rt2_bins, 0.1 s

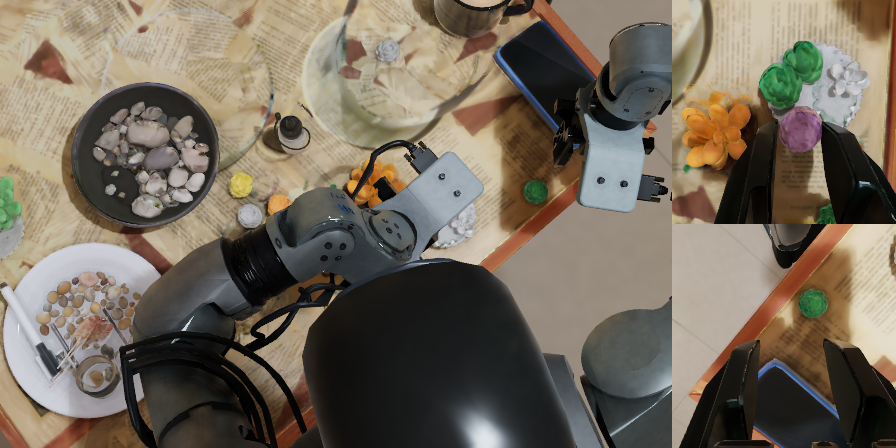R 195 -238 85, -22 13 -97, 47 88 1, 34. L 193 -75 53, 18 -43 -89, -93 -38 0, 24. Camera 88 49 913, 15 -5 -99, -31 -95 0

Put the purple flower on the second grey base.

0 128 128 128 128 128 128 145 127 128 127 129 128 127 216
